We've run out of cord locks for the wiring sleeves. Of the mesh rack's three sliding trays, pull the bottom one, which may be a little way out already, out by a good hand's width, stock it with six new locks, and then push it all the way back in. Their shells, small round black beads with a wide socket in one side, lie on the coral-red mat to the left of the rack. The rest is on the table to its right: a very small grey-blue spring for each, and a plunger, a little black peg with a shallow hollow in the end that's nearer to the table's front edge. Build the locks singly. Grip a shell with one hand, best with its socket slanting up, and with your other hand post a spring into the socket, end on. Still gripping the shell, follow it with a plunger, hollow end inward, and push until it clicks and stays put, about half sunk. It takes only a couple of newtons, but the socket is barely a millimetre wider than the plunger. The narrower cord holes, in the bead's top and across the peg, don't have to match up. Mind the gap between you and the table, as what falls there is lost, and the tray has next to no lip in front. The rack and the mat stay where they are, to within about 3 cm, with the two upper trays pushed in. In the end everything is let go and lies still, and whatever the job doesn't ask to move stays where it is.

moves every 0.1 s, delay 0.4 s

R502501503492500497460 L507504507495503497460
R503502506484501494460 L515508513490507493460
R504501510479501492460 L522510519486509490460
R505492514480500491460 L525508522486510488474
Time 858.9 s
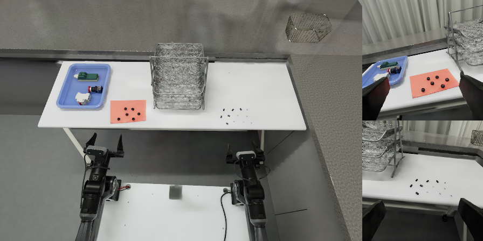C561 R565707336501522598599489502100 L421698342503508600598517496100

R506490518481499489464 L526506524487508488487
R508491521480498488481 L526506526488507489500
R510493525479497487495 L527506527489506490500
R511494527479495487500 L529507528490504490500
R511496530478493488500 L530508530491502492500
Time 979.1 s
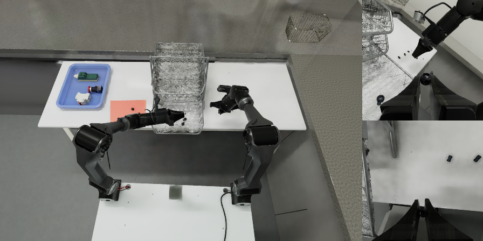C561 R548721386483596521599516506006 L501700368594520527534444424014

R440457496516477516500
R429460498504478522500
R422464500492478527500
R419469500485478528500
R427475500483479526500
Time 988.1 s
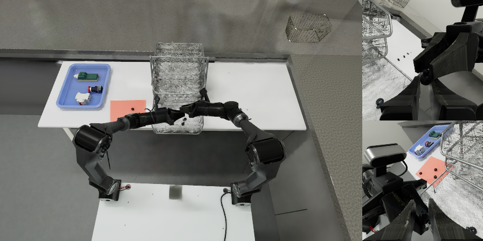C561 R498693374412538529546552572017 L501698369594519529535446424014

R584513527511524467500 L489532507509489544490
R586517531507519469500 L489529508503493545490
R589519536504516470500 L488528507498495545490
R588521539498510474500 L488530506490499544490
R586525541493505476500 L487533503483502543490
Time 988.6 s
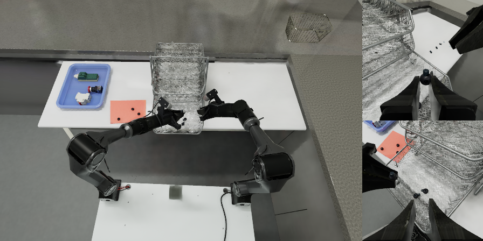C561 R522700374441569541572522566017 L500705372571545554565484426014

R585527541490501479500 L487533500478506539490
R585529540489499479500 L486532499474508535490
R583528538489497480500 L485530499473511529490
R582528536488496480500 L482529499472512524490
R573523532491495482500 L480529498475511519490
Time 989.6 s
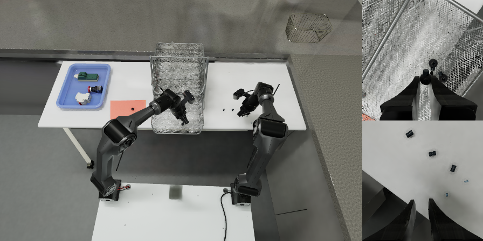C561 R581729388491599505576504564017 L498722379517597519555507417014

R513505515507499494500 L484510493496502508490
R512505516508500494500 L484506493497501508490
R512502517508500494500 L484505493497501508490
R511499518509500495500 L484505492497501508490
R512495518509500495500 L483505492497502508490
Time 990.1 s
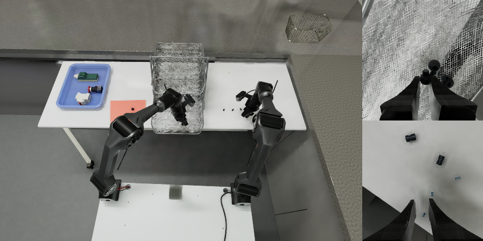C561 R588738390496600495575506566017 L497731378513599508551500414014

R512493517509500494500 L483505492496502508490
R512492517509500494500 L485505492496501507490
R512491517509500495500 L487504493497501506490
R512491517509500495500 L492502496498500504490
R512491517509500495500 L496500499
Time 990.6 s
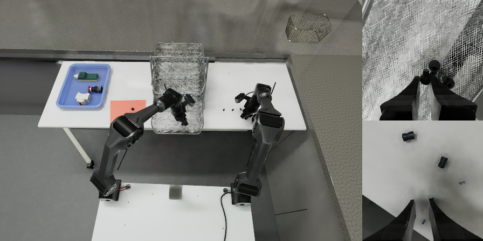C561 R588741390496600494575507566017 L497731378513599508551500414014

R511491515508500495500
R509492512507500496500
R506492508505501498500
R504493505503501499500
R502496502
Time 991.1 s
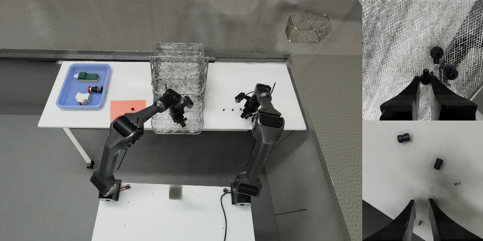C561 R589741391498600497574503567017 L493733377507600505550501413014

R501498501
hold
hold
hold
L501499500500500499514
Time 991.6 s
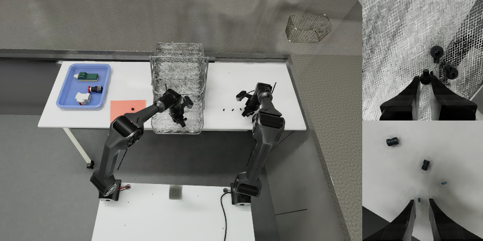C561 R591740394501600502575499566017 L493733377506600505550501413014

L501499500500500499514
L501499500500500500510
L501500500
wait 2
L491477499502493499500
L481455497504487497500
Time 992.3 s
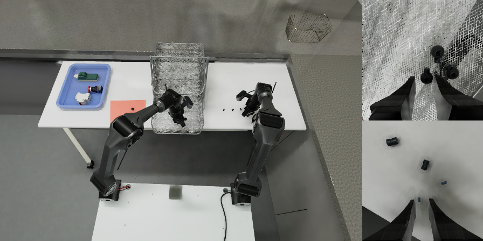C561 R591740394501600502575498566017 L493732377506600505550501413026

L459458498503468499500
L442474499500453500500
L431493500499443502500
L429500501499440502500
L432501503501440500500
L433501504503440499500
L434506505502440499500
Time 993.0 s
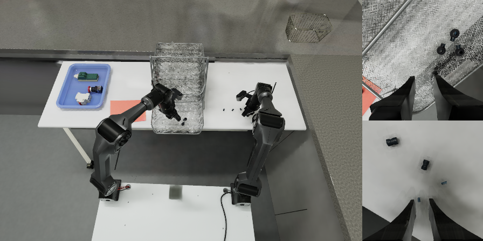C561 R591740394501600502575498566017 L481719376506599510578501437027

L434510506501440498500
L435518508498440497500
L435523509497440496500
L436528510495441495500
L438533509494441494500
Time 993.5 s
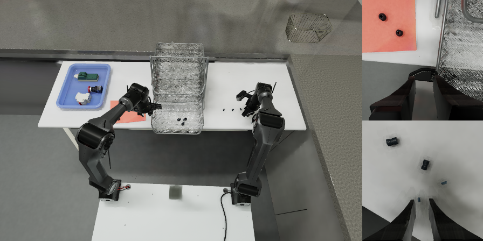C561 R591740394501600502575498566017 L454717378497599511598501519027

L443534507493445494500
L448532507494448494500
L462529506495461496500
L474527505497472497500
L489527502497485498500
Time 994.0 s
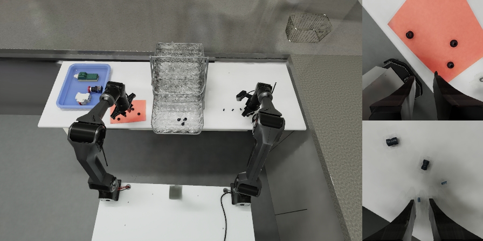C561 R591740394501600502575498566017 L427723383497600505550497587027

L498527500497493499500
L502527497497497499500
L503527495496498500500
L503524495497499500500
L503520495497500500500
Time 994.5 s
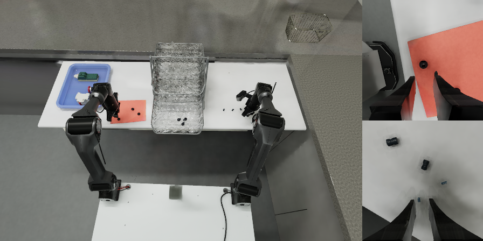C561 R591740394501600502575498566017 L414730387500600503506497600027

L503516495496500500500
L503514495496501500500
L503512495496501500500
L503511495496501500500
L503511495497501500500
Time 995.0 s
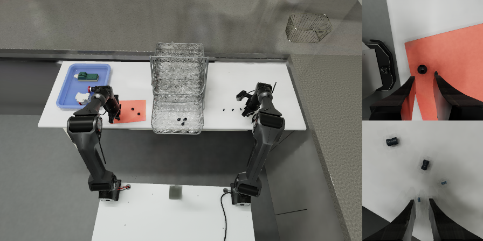C561 R591740394501600502575498566017 L414735387500600503503497600027

L503511495497501500500
L502509495
L501506497
L500503498
hold
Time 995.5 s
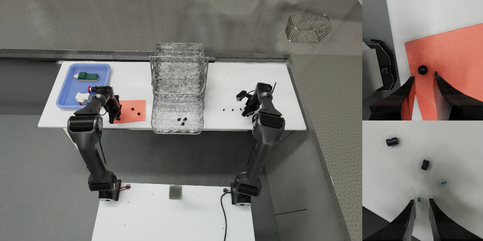C561 R591740394501600502575498566017 L414737387500600502504498600027

hold
hold
hold
R498503499500499500500 L501504501
R496507499 L501508502
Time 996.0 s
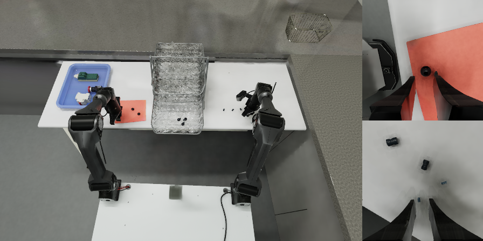C561 R591740394501600502575498566017 L415739386500600500504500600027

R496510499 L501511502
R495512499 L500512501
R495512499 L500510501
R495513499 L500509500
R496511498 L500505500
R496510498 L500502500
R496509498
R497508498
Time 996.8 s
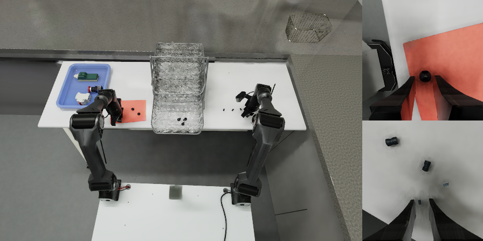C561 R591741393501600503575498566017 L415743387500600500504500600027

R496508498
R496508498
R497507498
R498505499
R499503500
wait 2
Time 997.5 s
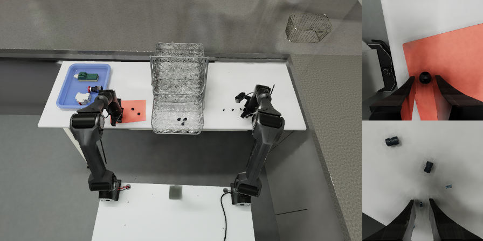C561 R590743393501600502574498567017 L415744387500600500504500600027

hold
R500500500 L500501500499499500481
R500499500 L500501500499499500481
R500499500500499500484 L505476502503506498491
R500499500500499500484 L509451503506513496495
R491473498503500502500 L520446503513528494495
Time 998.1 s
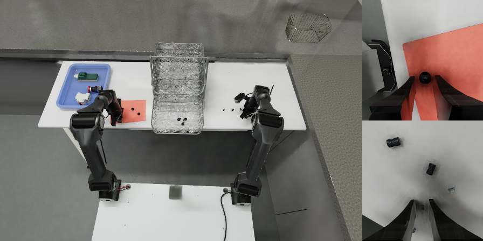C561 R590744393501600502574498567017 L415744386500600500504500600022

R481447496507502504500 L528451503519540492494
R483451496506501504500 L534462502524548494490
R488468497504501503500 L536468504527550496490
R493488498 L537468506530550500490
R496494498 L537467508533549502490
